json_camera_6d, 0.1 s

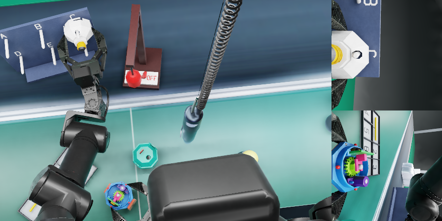R -146 257 1145, -80 -44 40, 56 -80 23, 79. L -265 -247 1137, -25 -94 22, 97 -24 5, 80. Camera 1217, 0 -29 -96
{"right": {"position": [-0.146, 0.257, 1.145], "rotation": [-0.220, -0.412, -0.884, 0.556, -0.797, 0.234], "gripper": 0.079}, "left": {"position": [-0.265, -0.247, 1.137], "rotation": [-0.004, -0.224, -0.975, 0.968, -0.245, 0.053], "gripper": 0.080}}

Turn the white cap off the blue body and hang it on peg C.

{"right": {"position": [-0.146, 0.257, 1.145], "rotation": [-0.219, -0.411, -0.885, 0.556, -0.798, 0.233], "gripper": 0.066}, "left": {"position": [-0.265, -0.247, 1.136], "rotation": [-0.003, -0.224, -0.975, 0.968, -0.244, 0.053], "gripper": 0.095}}
